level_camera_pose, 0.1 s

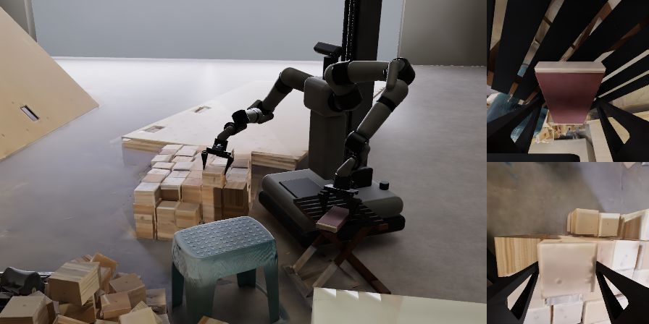R -123 757 1971, -23 94 -27, -97 -19 15, 89. L 314 734 1500, -14 97 -20, 85 1 -53, 89. Camera 1050, 0 34 94, 100 0 0
R469689743477594473403481515089 L579684625486597480585501447089

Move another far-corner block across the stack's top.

R468683743477594473403480515090 L579678626486597480585501447090
